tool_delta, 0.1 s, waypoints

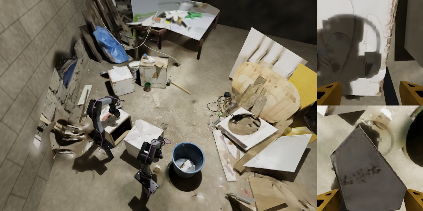R -29 1396 578, -9 99 -9, 99 10 12, 63. L -452 1340 1019, 1 100 -1, 84 -1 -55, 57. Camera 1770, 0 76 65, 100 0 0

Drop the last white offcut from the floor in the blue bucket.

R502588494495502533495 L500500501500500501501
